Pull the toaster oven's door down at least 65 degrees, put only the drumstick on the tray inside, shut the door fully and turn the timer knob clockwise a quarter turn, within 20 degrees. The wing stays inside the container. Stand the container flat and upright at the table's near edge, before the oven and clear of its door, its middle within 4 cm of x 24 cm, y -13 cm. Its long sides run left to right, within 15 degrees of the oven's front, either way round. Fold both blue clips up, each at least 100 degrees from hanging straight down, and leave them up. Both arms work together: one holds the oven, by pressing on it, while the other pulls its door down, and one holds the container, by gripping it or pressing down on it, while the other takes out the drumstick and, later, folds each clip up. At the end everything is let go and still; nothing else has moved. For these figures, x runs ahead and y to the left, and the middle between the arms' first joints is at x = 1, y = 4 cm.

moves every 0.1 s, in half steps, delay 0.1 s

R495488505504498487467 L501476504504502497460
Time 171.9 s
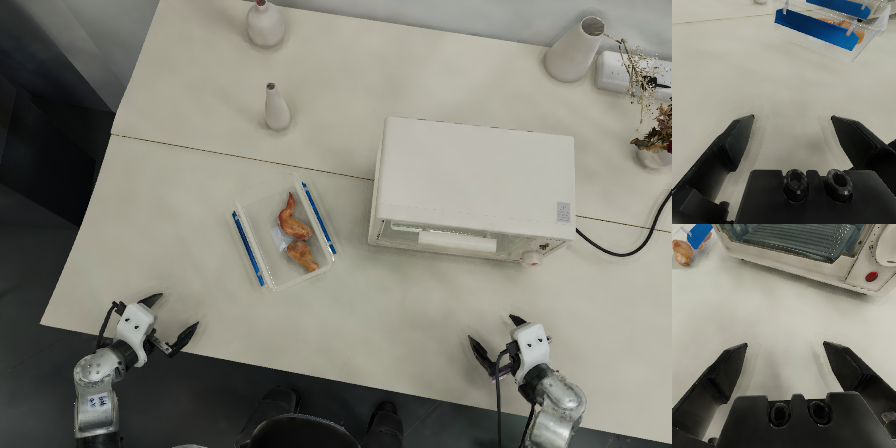C574 R569726269460558571590509543081e562695199 L430727276550556566582493443082e419695202

R489474508509494474467 L501450506506504497460
R485466509510492468479 L506426511509504494460
R488464512513494469495 L510416512509504494460
R490468512511496472500 L513414514509504492463
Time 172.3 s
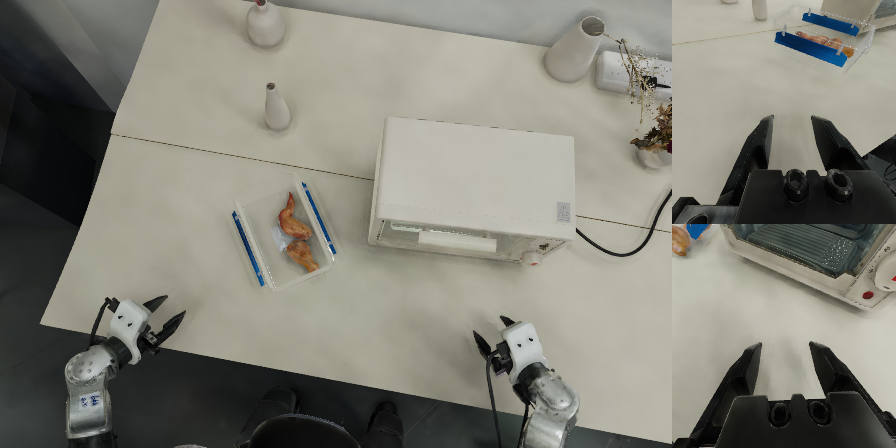C574 R566723270466560572588495546049e562694197 L430719278552553567581494442030e417694203

R492470510511496474500 L530426519509504494479
R493470507509494474500 L547438526509504494500
R493470507509494474500 L560446530507504495500
R494470509509496472500 L567458531505504495500
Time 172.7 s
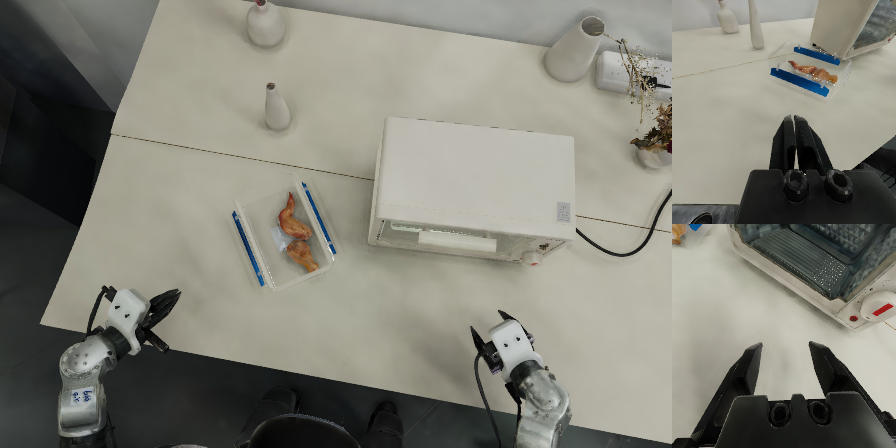C574 R564717272473561575584477549049e563693195 L438705282556546569579495439000e415692208

R492470510509496472500 L570470530
R492472510509496472500 L574480529501504496500
R495482505507498482500 L550492515
R495486505505498483500 L550492515500502498500
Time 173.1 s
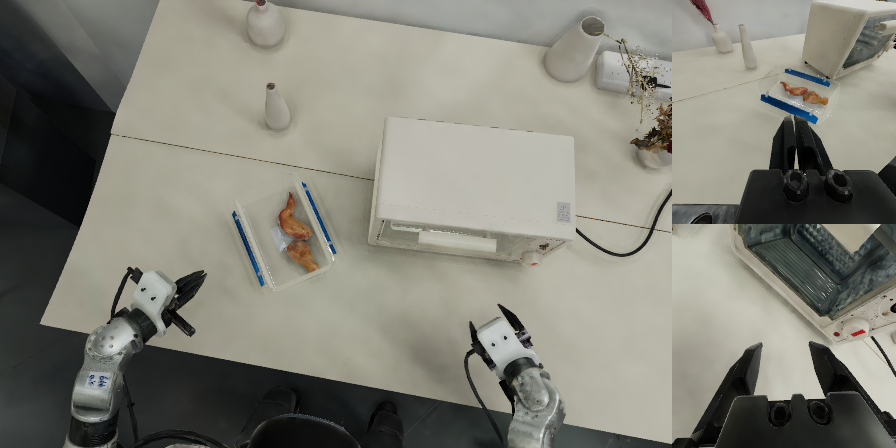C574 R563713273480560577579464549049e563691195 L448699287558543569578496437000e415693216

R495482507507496481500 L557486522
R491478508508496474500 L574478529502504498500
R493484507507498481500 L550494517
R493484507507498481500 L550498515498504498500
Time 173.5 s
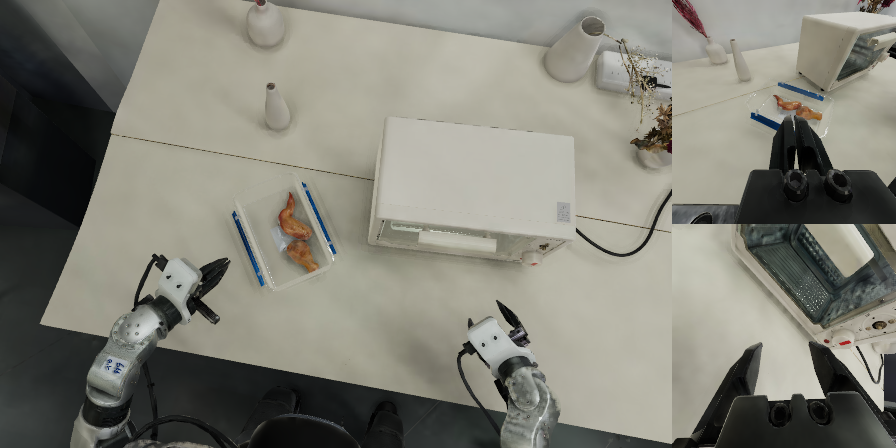C574 R562710274485559579573453550049e564690195 L458695292560540570577496436000e417694225

R496482509506496479500 L558490520
R492476512509494474500 L576478525504504497500
R496484509507498482500 L551494513
R496484509507498482500 L551498511
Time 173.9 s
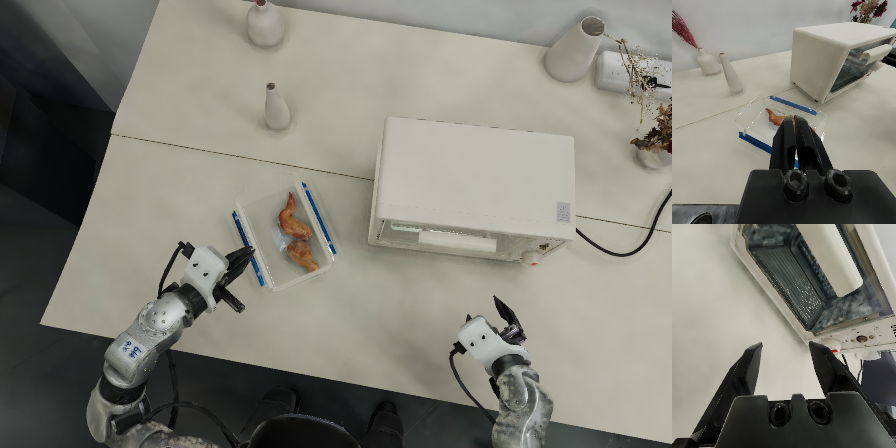C574 R560707276489558581566443550049e565689196 L469692296562537569576497435000e420695234

R494482513506498479500 L558488518500502500500
R492478514509496474500 L577478521
R496486509507498482500 L551492513
R497486509507498482500 L553494511498504500500
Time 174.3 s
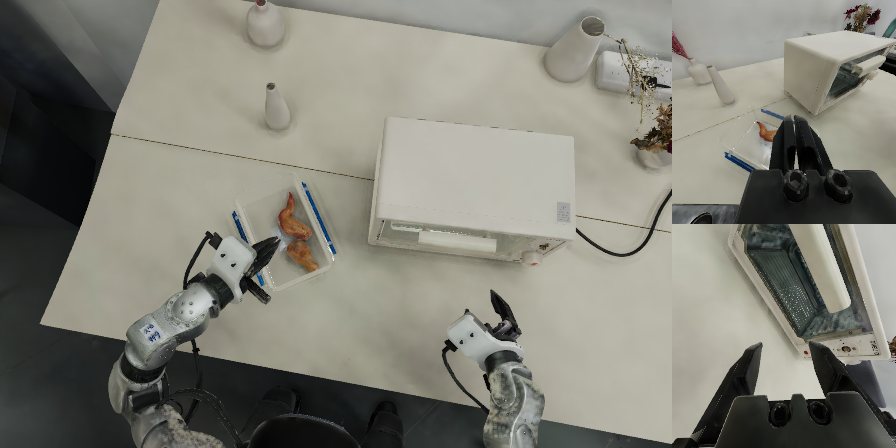C574 R559704277494556583557434548049e566687198 L479688299563535569575497434000e426695243

R496482513506498479500 L559486514502502500500
R493476518509496474500 L578474516504504497500
R496486511507498482500 L553486511
R498488511507498482500 L552488509500504502500e528482532
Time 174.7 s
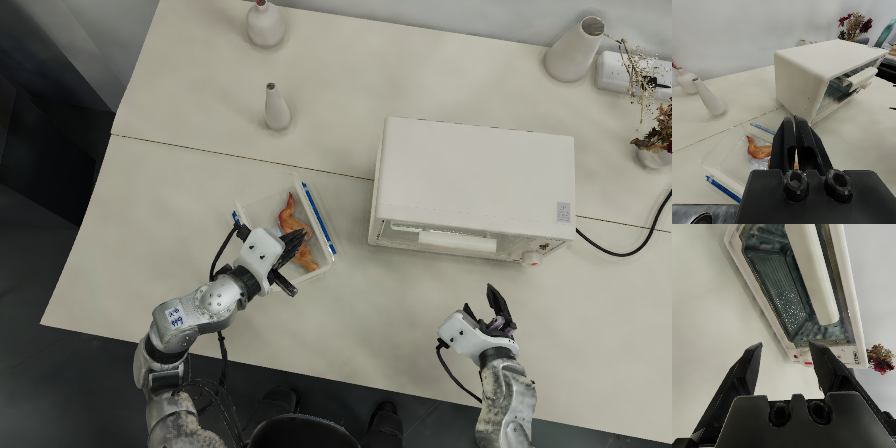C574 R557701280498553585548426547049e567685199 L489685301564533569574497433000e434694251

R496484513508498478500 L561480511504502501500e537478534
R495478517509496474500 L581466512506504497500
R498486513507498481500 L558478508
R498486513507498481500 L555484514
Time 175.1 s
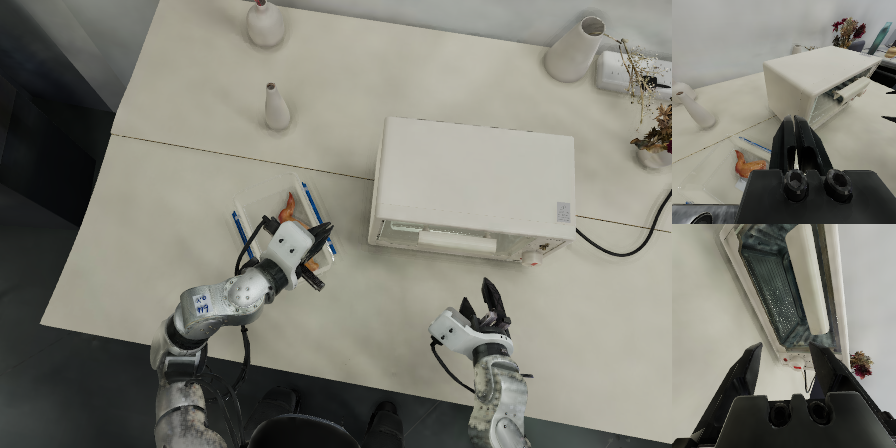C574 R556699282502549587538419545049e568684202 L500682303566532568573498431000e441692257

R497482515508498476500 L563480521504502501500
R495476517511496474500 L575472523508502499500
R493478519511496472500 L571484534506500501500
R494476521513496469500 L574490539
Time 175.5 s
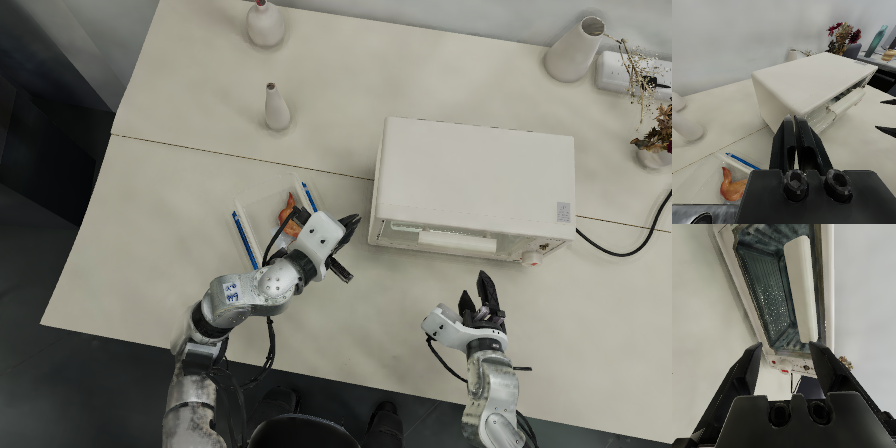C574 R554696284505545589526413543049e568681205 L510679306566531568572498430000e449689261

R495478519509498472500 L557492536
R498486525508498476500 L553502535
R500488533508498478500 L546504532
R502492534507500481500 L546502528506500501500
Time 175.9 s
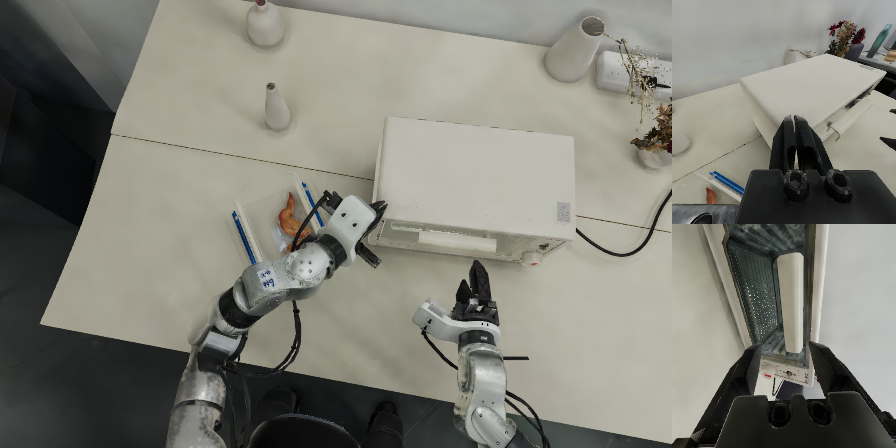C574 R553692288509539592511408538049e569679210 L520681312566532568572498431000e456686263

R504500534504500487500 L530504519506500501500
R508504531501502494500 L518506509508502499500
R510504531 L513504502508502499500
R507500527 L510506500506502501500
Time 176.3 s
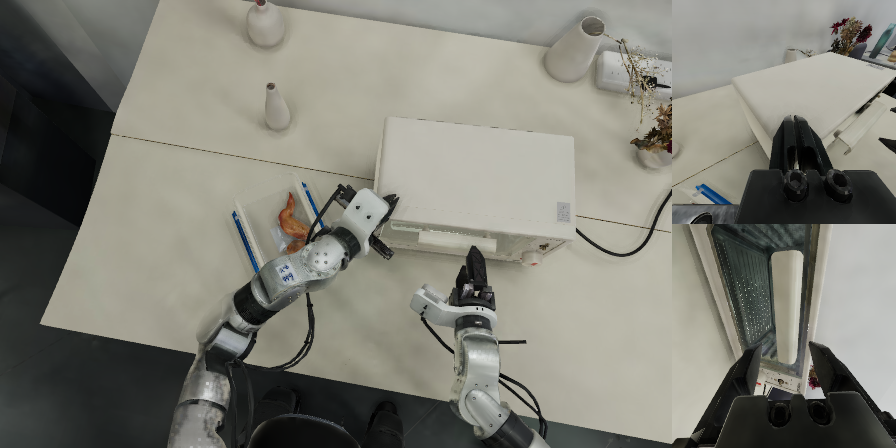C574 R553693294510537592505407537049e568680215 L524684315566530569573498431000e459686262

R507498517 L509508496
R505496515 L508514497
R505494517 L507520495
R504494522 L507524495499502506500
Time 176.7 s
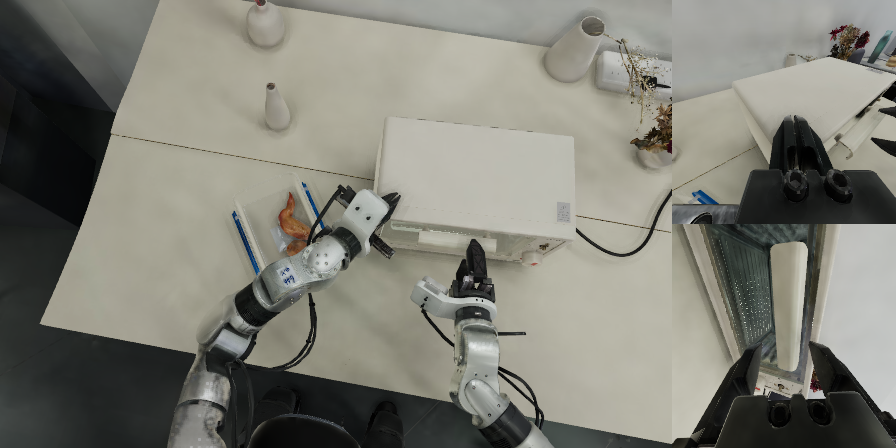C574 R553694297510538592505407537049e567681217 L524683316567527570573498431000e459687262

R506494521 L505530495499502508500
R505492515 L505528495497502509500
R504490509 L505528493496502511500
R501490506 L505528493496502511500
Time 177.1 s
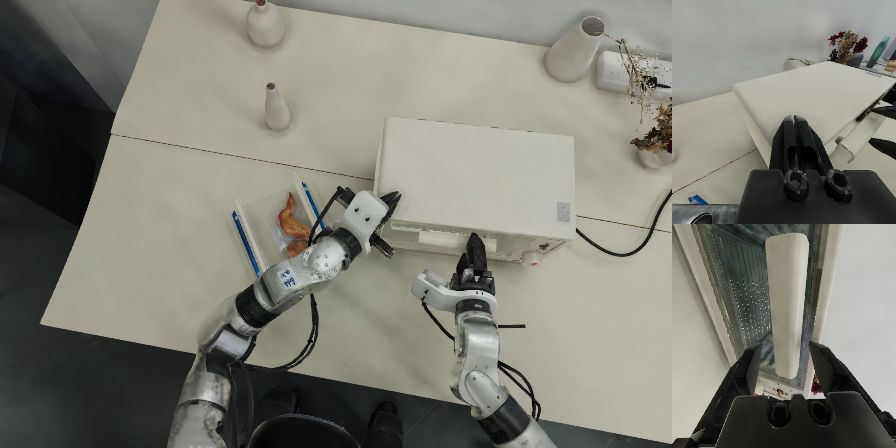C574 R553694299511538592505407538049e566681218 L525683316567524571573498432000e459688262

R501488506 L505528493496502511500
R501488506 L505528493496504511500
R503488506 L505528493494504511500
R503488504 L505528493494502511500
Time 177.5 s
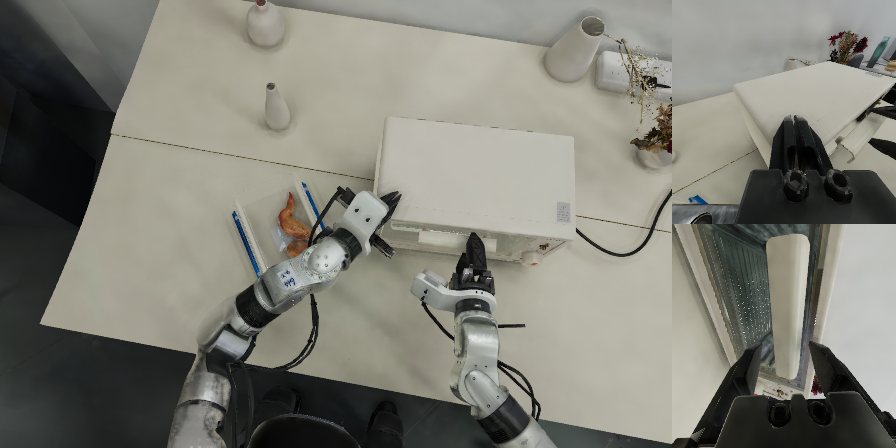C574 R553694299511538592505408538049e566681218 L525683316567524571573498432000e459688262

R503488504 L505528493494502511500
R503488504 L505528493494502511500
R503488504 L505528493494502511500
R503488504 L505528493494504511500
